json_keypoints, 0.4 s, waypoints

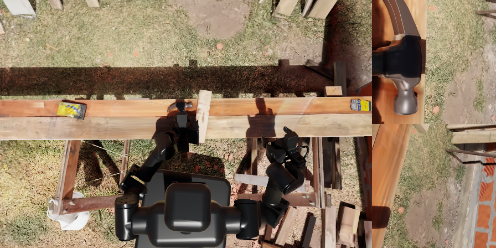R 382 -399 190, 80 29 -52, 34 -94 -1, 105. L 480 21 20, 75 4 -67, 5 -100 0, 45. Camera 149 5 1471, 20 0 -98, 0 -100 0
{"right": {"points": [285.6, -433.6, 251.8, 361.2, -340.1, 190.0, 403.1, -457.4, 189.3]}, "left": {"points": [390.8, 16.5, 100.0, 481.7, -11.7, 20.1, 478.7, 53.3, 20.2]}}

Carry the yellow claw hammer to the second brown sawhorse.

{"right": {"points": [332.3, -320.0, 208.5, 424.6, -229.8, 168.3, 457.6, -349.9, 167.5]}, "left": {"points": [385.1, 27.2, 136.8, 477.0, 1.5, 56.9, 472.0, 67.4, 57.2]}}
